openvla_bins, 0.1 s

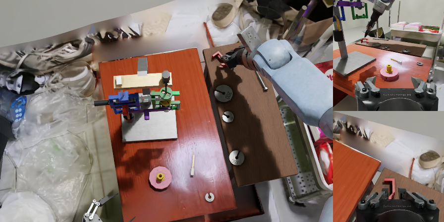R 184 -173 1420, -30 -13 94, 79 -58 17, 21. L -115 264 1243, 73 -46 51, 63 75 -23, 79. Camera 1352, 0 -30 -95

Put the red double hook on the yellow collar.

128 128 129 128 128 128 49 128 128 128 128 128 128 197
